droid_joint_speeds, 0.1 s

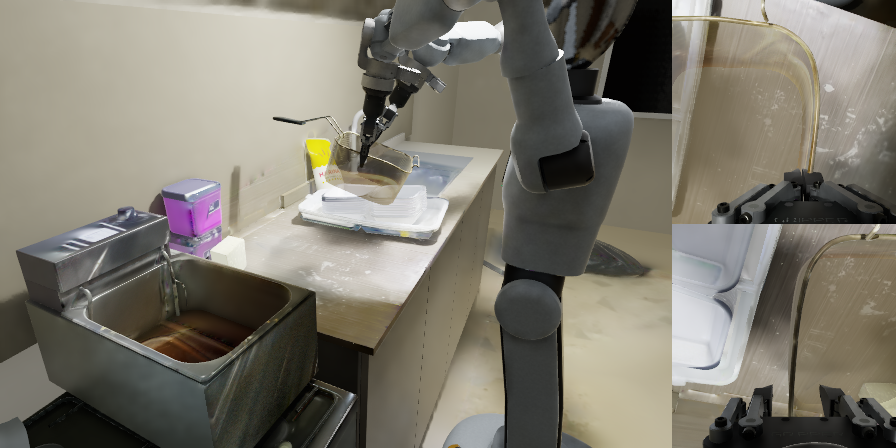R joints -105 -52 95 112 -3 36 -53, 468 -56 429, 45 25 -86, -35 93 9, 40. L joints 87 72 -65 -103 -44 -24 65, 423 107 413, 17 1 -98, -32 95 -4, 3. Camera 10 1097 685, 41 -83 -37, -90 -44 0

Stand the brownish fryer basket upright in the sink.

[-0.07, -0.01, -0.02, 0.00, -0.10, -0.03, 0.05, 0.62, 0.00, 0.00, 0.00, 0.00, 0.00, 0.00, 0.00, 1.00]
